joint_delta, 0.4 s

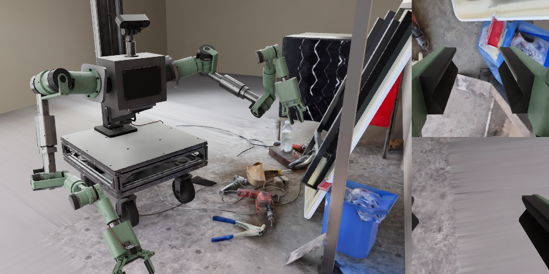R joints 108 -87 -68 -81 13 52 -8, 735 -433 200, 74 0 -67, -1 -100 -1, 75. L joints 26 68 -76 -96 -34 135 -150, 658 481 525, 32 13 -94, 85 39 34, 34. Torso joints 46. Base. Camera 1559 -904 1028, -70 63 -34, 67 74 0

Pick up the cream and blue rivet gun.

L500500500500500500500502 B507481482
